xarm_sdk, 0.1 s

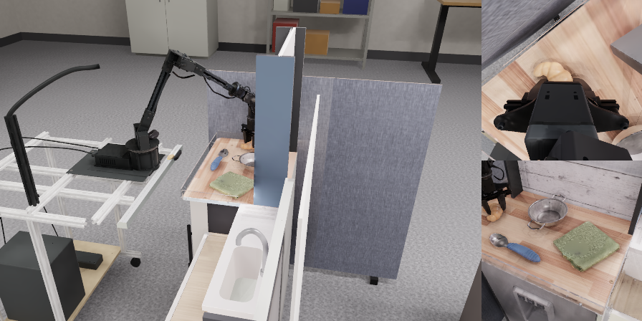R 307 200 18, 1 0 -100, 82 -57 1, 31. Camera 567 -1086 660, -20 86 -48, 97 23 0
arm.set_servo_cartesian([306.6, 199.8, 17.9, 179.4, -0.1, 55.3])
arm.set_gripper_position(465)

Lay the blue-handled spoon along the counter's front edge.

arm.set_servo_cartesian([305.8, 199.5, 24.0, 179.6, 0.2, 55.3])
arm.set_gripper_position(0)
